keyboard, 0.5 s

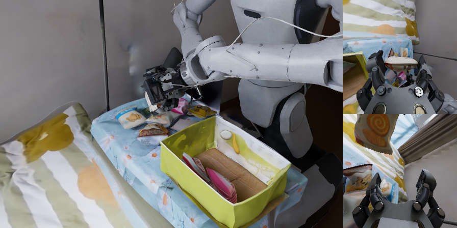R -78 510 891, -77 7 -63, -42 -80 42, 98. L -67 468 742, -75 64 18, -40 -65 65, 84. Camera 711, 0 57 82, 100 0 0

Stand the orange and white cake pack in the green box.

R> d3 f15 w23 i4 q12 l6 L> d53 f3 s38 k6 e3 j1 x2
